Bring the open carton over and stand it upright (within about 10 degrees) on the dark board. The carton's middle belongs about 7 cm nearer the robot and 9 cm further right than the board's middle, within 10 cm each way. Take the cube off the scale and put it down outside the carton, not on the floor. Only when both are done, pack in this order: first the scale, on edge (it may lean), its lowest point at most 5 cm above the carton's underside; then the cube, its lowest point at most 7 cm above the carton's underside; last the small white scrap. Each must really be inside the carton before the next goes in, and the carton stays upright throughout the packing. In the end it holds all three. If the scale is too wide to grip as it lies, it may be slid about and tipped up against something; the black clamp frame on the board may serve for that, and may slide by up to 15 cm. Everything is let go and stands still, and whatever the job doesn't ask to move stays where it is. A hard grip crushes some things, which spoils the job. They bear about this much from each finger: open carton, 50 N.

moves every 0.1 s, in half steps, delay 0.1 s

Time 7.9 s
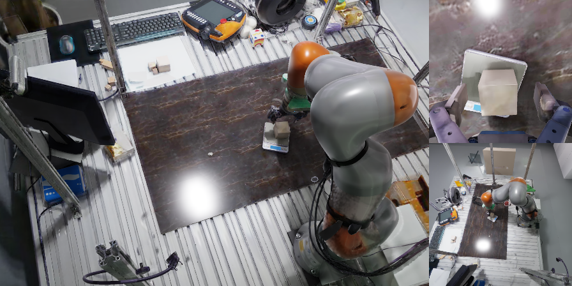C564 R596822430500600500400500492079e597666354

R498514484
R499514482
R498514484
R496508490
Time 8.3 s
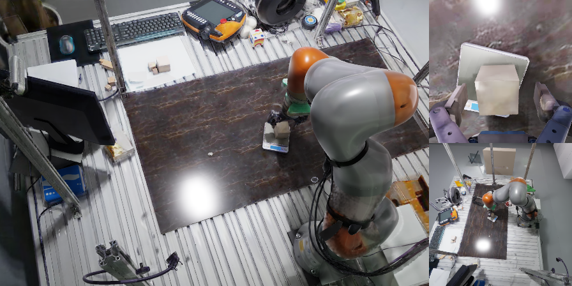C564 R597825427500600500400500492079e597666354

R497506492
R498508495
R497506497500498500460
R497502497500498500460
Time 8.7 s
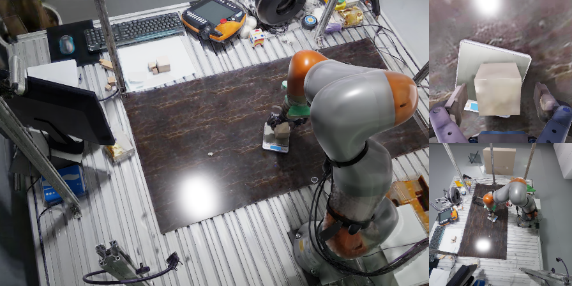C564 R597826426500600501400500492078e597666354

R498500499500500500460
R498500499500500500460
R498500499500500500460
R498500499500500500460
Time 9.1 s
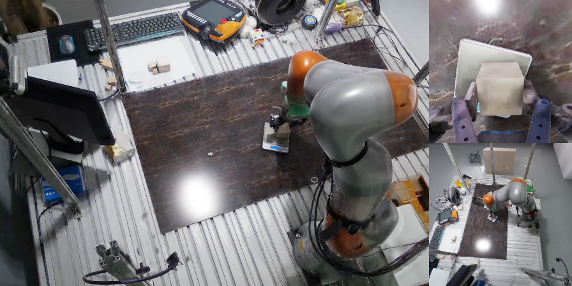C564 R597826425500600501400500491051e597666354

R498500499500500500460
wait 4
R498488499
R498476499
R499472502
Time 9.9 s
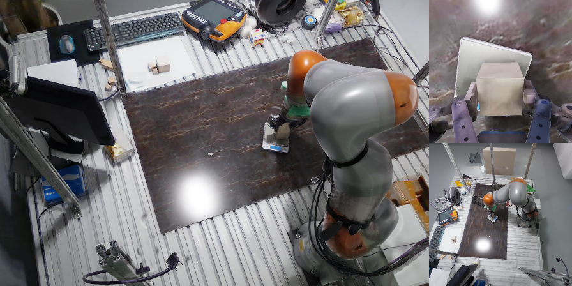C564 R596825425500600500400500491051e597665353

R500470504
R500468504
R498476504
R498488504
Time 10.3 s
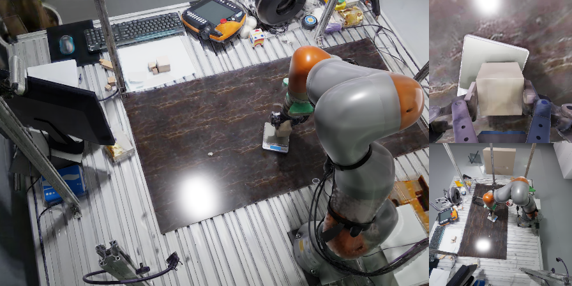C564 R596820425500600500400500491051e598664350

hold
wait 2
R496500498500502500490e498500499
R484502491498508499490e487502495
R470504479498518499490e473502487
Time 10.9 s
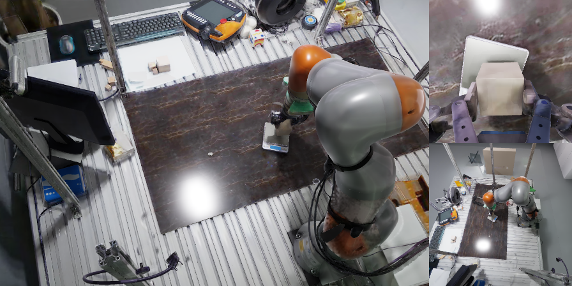C564 R596819425500600500400500493051e597663349

R456506466498524499490e462502478
R445508455498530499490e453502467
R436506450499534497490e445504460
R434504444499538497490e445504451
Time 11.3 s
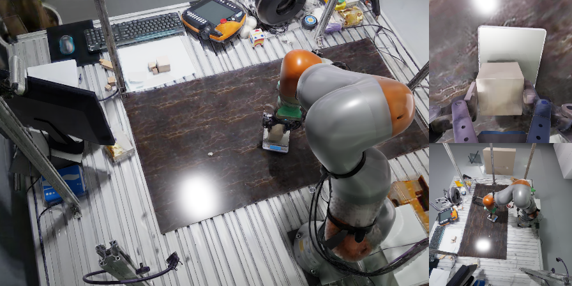C564 R587820418500600499401500515051e591664344

R431502441499540497490e445504445
R434502440499540497490e447506439
R436500441501536498490e453504437
R443498444503534499490e462504436
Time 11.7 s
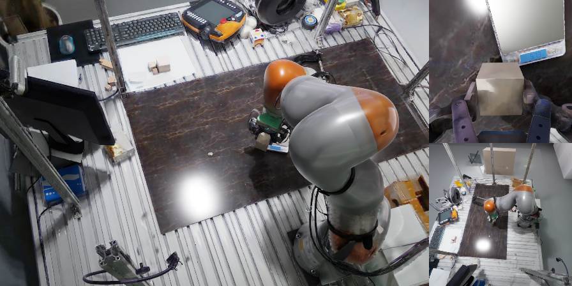C564 R574820408501600499410501545051e581664334

R450496449502532501490e469504439
R459496459502526501490e476504449
R470496468500520500490e484504461
R482498480500510500490e490502476
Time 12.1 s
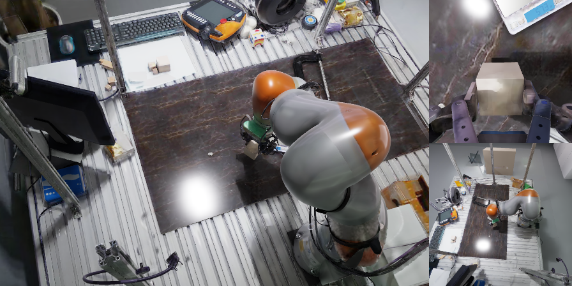C564 R564819399500600500423500564051e575665323

R495500491e496502490
hold
hold
hold
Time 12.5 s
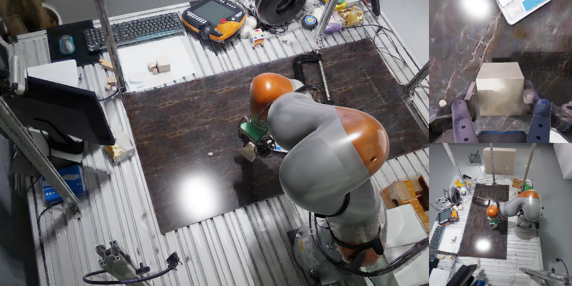C564 R563819397500600500425500566051e574665321

hold
R500514500
R500526500
R503532499
R504530500
R503530499
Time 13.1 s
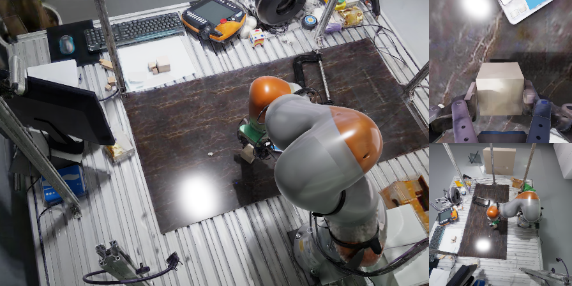C564 R562823397500600500425500566051e572667322

R503532497
R503532497
R505524498
R504516500
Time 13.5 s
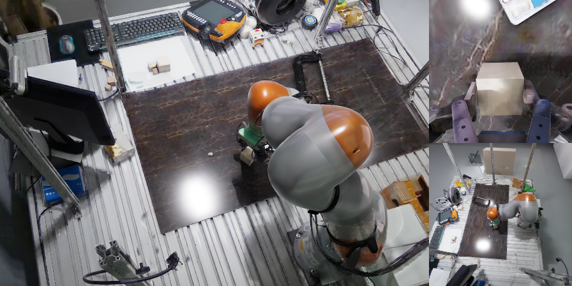C564 R562828397500600500425500566051e569669325

R503510499
R503510499
R501506498
hold
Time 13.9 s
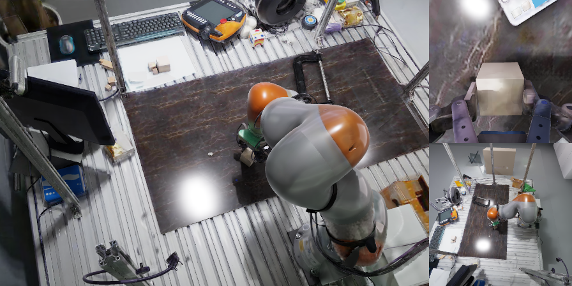C564 R563830397500600500425500566051e568670326

R500500500500500500514
R500500500500500500514
R500502500500500500514
R500502500500500500508
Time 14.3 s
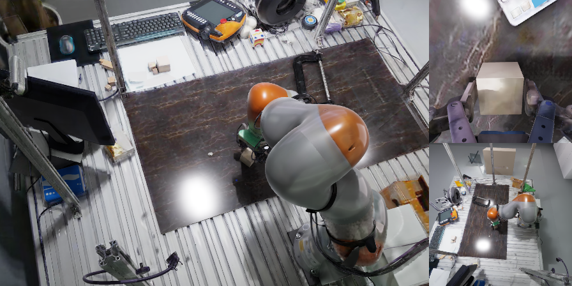C564 R563830397500600500425500566065e568670326

hold
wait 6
R500488500
R500476500
R497466501
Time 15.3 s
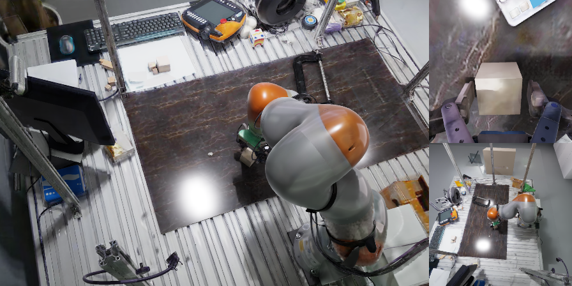C564 R563830397500600500425500566065e568669326

R495464502
R495472502
R495472502
R495470502
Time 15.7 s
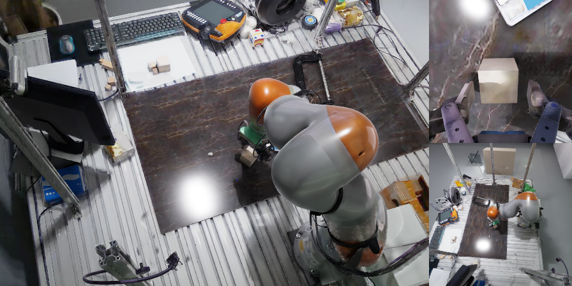C564 R564824397501600500425501566065e572667323

R495466502
R495466502
R495474502
R495486502
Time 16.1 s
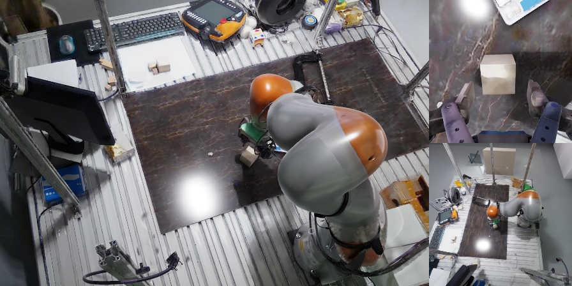C564 R563819397500600500425500566065e574665321

R497494501
hold
hold
hold
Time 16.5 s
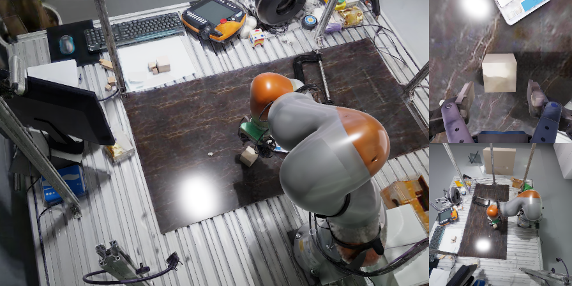C564 R563818397500600500425500566065e575665320

hold
R504502500498498499500e503500503
R518506499496490498500e510496517
R537512500494482498500e522494535
R551516502493476497500e536490550
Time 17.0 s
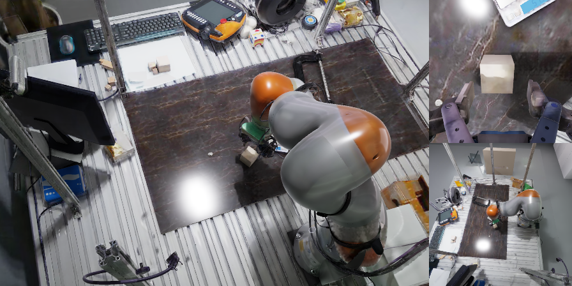C564 R565819397501600499421502561065e576664323

R561516504490470498500e549488559
R565512505488466502500e559486561
R563508509490464502500e565486557
R563502511492466503500e569486548
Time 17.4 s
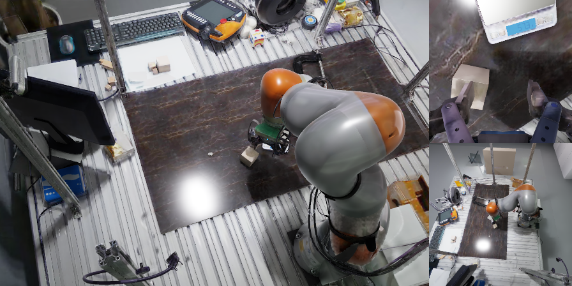C564 R577821397504600493408507540065e585662333

R553498513496468505500e567488537
R548496516498472506500e558490526
R537496511498478504500e547492517
R523496507499488502500e530496510
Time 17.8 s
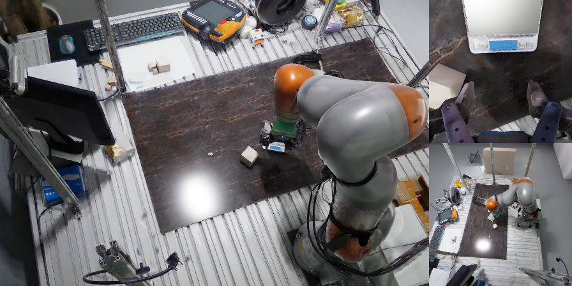C564 R587821400504599491402506517065e596660339

R507498503e514498504
hold
hold
hold
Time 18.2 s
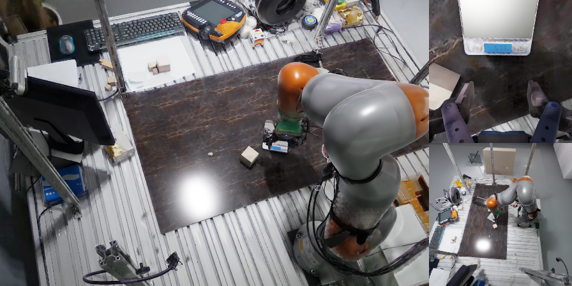C564 R589821400504599490401505513065e599659341

hold
R500514500
R500526500
R502532496
R504526495
R503528497
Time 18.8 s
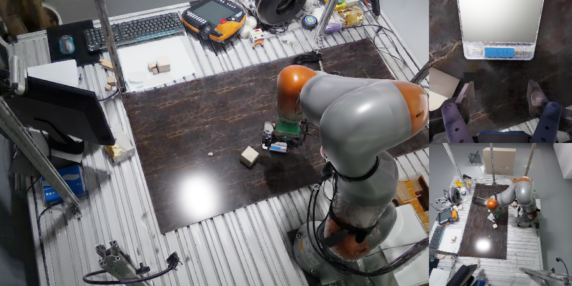C564 R589824401504600491401505513065e598661343

R502530496
R502534494
R502526494
R502528496
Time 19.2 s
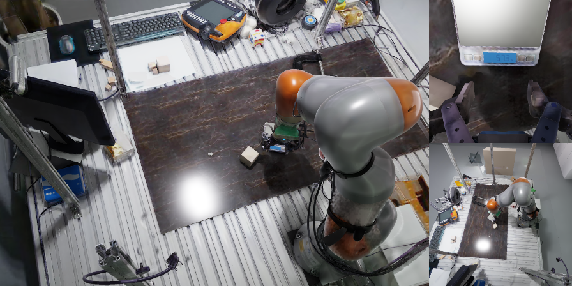C564 R589830401504600491401505513065e596663347

R501530498
R503534497
R504526495
R504524500
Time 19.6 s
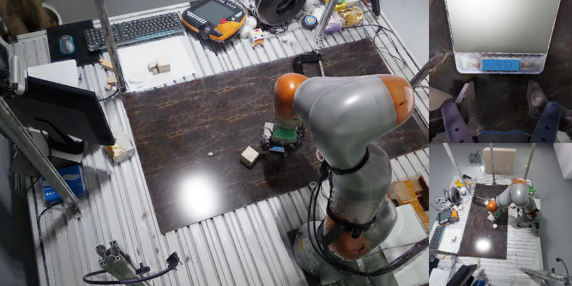C564 R589835401504600491401505513065e594665350

R501524507502500501500
R506516518506496502500
R510508522506490502500
R512502522505490504500
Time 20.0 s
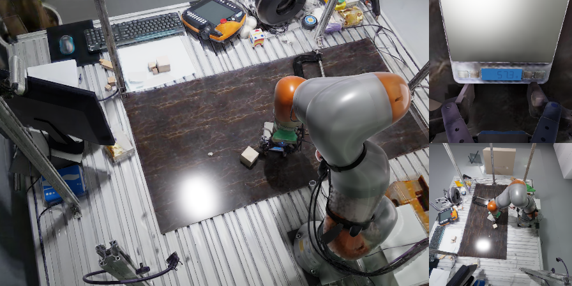C564 R590838403503600493401504511065e594666353

R512502524505488504500
R510500528506486502500
R510500528506484502500
R510500528507486503500
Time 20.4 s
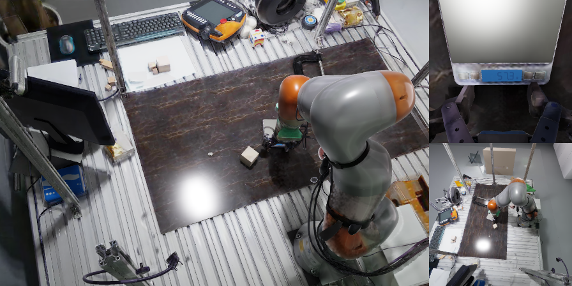C564 R592838408501600497400501500065e597666354

R510500528504486502500
R508500527502484501500
R507502531502484501500
R509504530500484500500
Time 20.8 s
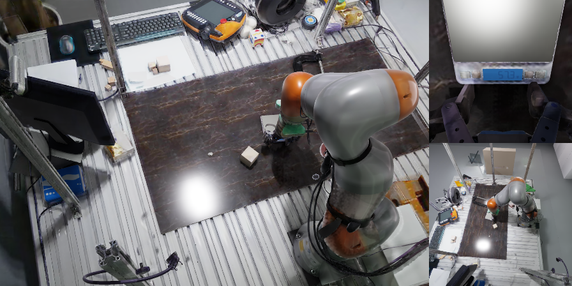C564 R593838414500600500401500489065e599666356

R508502518500490500500
R505502519500490500500
R503502523500484500500
R503502529500484500500
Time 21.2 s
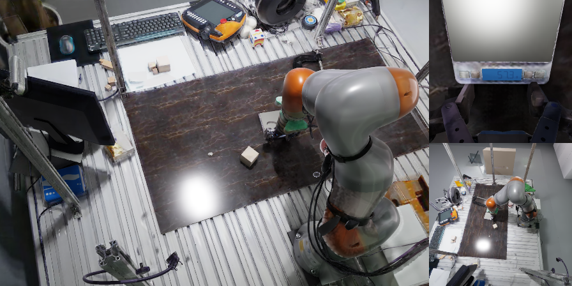C564 R594838419500600500402500479065e600668359

R505504530500484500500
R503504519500490500500
R501502518500490500500
R500502522498484499500
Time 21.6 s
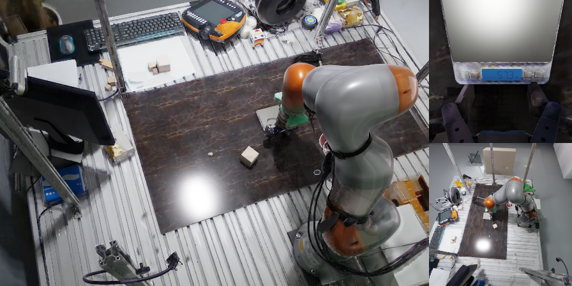C564 R595838424500600501405500469065e602669362

R500502530500484500500
R500504530500484500500
R501504518498490499500
R499502519498490499500
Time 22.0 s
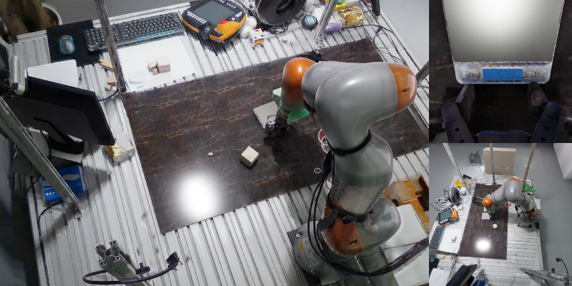C564 R595838429500600501409500459065e602671365

R496502524500484500500
R496502531500484500500
R497504529500484500500
R499504519500490500500
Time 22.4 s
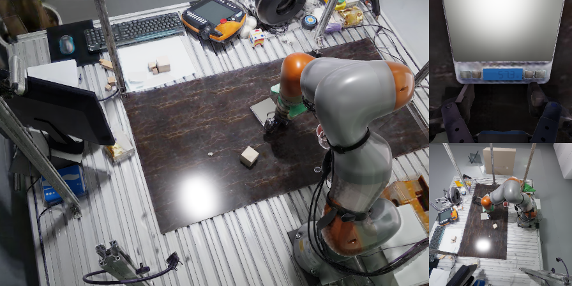C564 R594838434500600500414500449065e603673368

R497504518500490500500
R495502522500484500500
R490502528500482500500
R491504527498484499500
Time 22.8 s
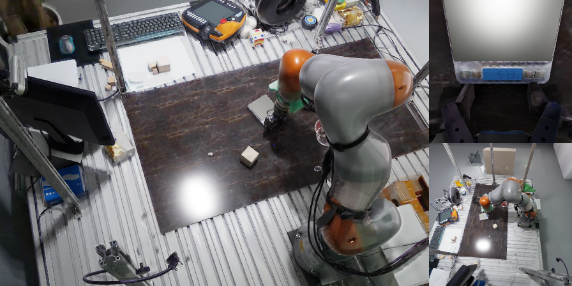C564 R593838438500600501419500441065e604675370

R495504517498490499500
R496504516500492500500
R493504517500490500500
R490502518500488500500
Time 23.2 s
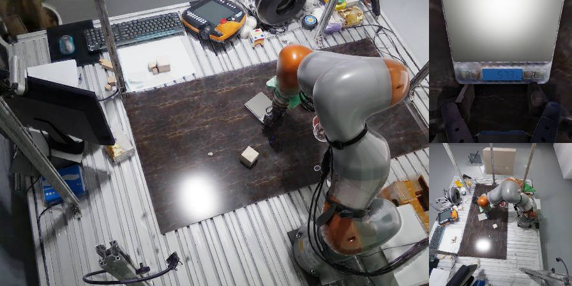C564 R592838442500600501425500434065e604677373

R491504516500490500500
R495504511500494500500
R503500499
R508496492
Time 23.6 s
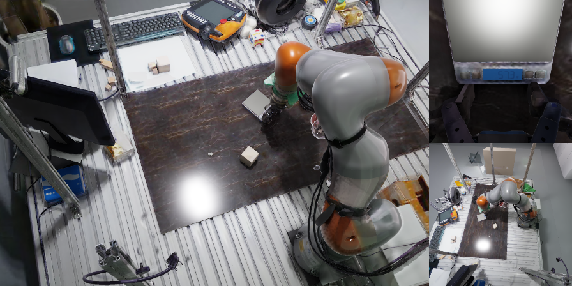C564 R590838445500600501429501430065e604678374

R508496492
R506486496
R503476497
R503468499
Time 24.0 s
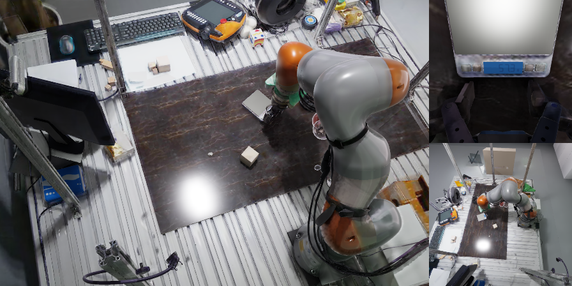C564 R591836444500600501429500430065e605677373

R502468501
R502480501
R504492502
hold
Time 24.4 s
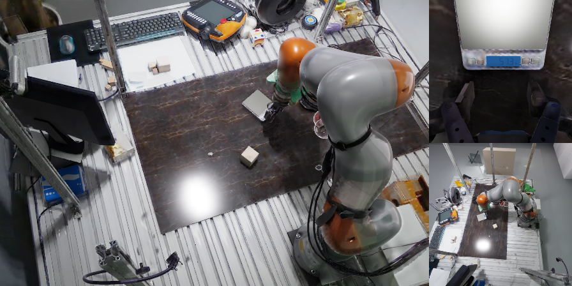C564 R591832444500600501429500430065e605674371

hold
hold
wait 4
R491500501498516499500
R482500501500530500500
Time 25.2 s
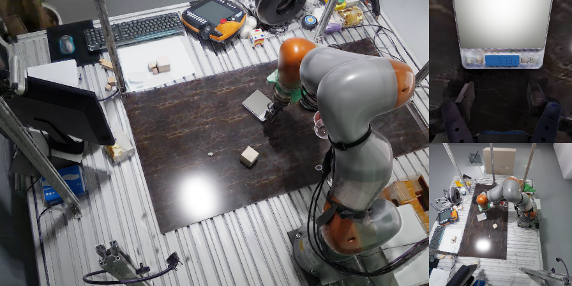C564 R592832444500600500427500432065e605674371

R472502504500534500500
R471504501500536500500
R471504503500536500500
R471504501500534500500
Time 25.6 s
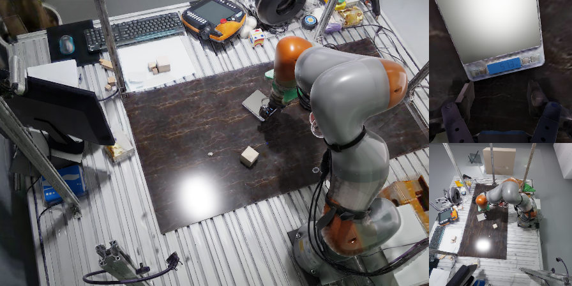C564 R588831444500600500412500453065e601675370

R471502501500534500500
R473502502500536500500
R473502502500536500500
R471504501500534500500
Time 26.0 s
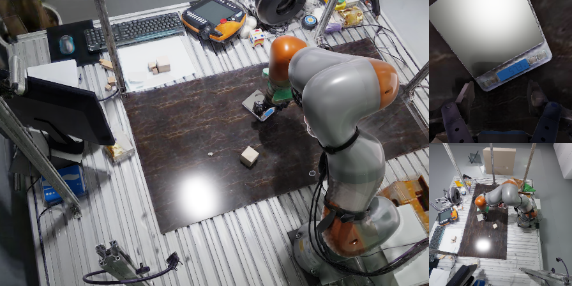C564 R583831445500600500402500478065e596676370

R471504501500534500500
R471502501500536500500
R473502502500536500500
R471502501500534500500
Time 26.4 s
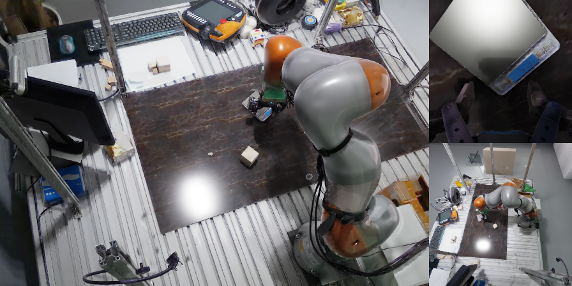C564 R578832445500600500400500505065e591678369

R472504499500534500500
R472504499500534500500
R473502502498536499500
R473502502500536500500
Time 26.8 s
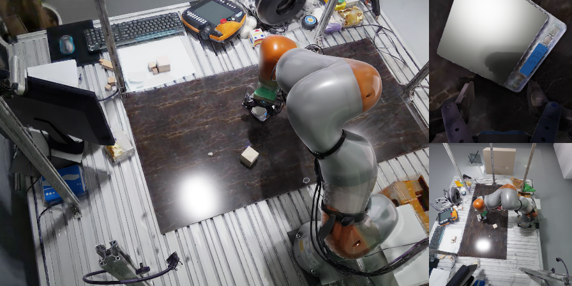C564 R574832445500600500405500532065e586679368

R472504504501534498500
R471504501501534498500
R471504501500534500500
R472502499500536500500
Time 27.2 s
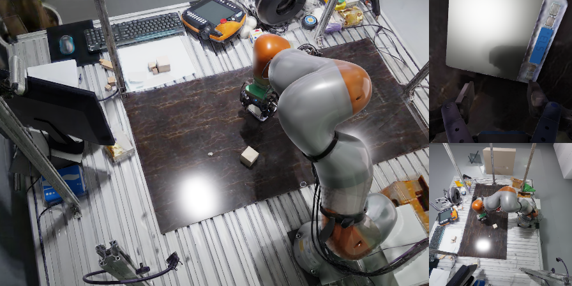C564 R569832446500600500417500555065e581681367

R478510502500530500500
R478520500500522500500
R491530501500512500500
R497532503
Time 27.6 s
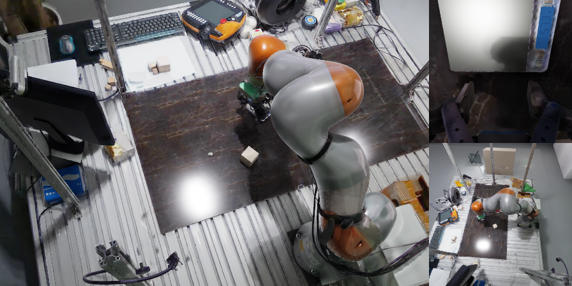C564 R566834446500600500430500571065e578683367

R499528502
R508518508498498499500
R515508515500494500500
R515504515
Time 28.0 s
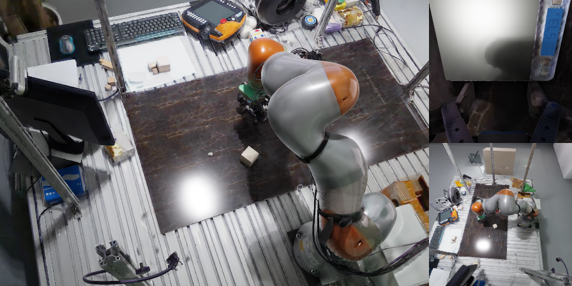C564 R567838447500600500429500570065e577686369

R516504513500492500500
R519502517500488500500
R523502518500486500500
R523502518500486500500
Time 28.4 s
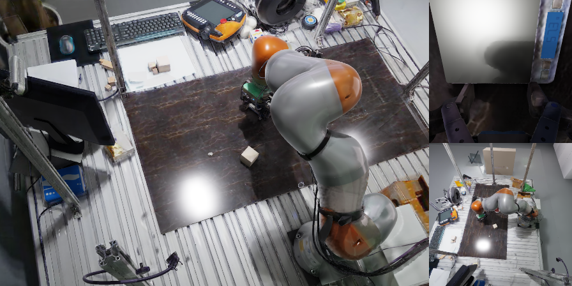C564 R572838451500600501423500564065e580686372

R522504516500488500500
R521504517500488500500
R520504519499486502500
R519502521499486502500
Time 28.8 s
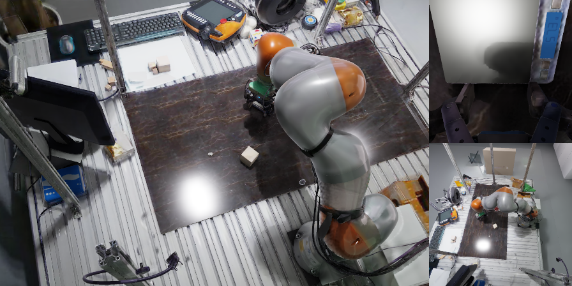C564 R575838454500600501418500557065e582687374

R521502522500486500500
R519502521500486500500
R518504520500488500500
R517504522500488500500
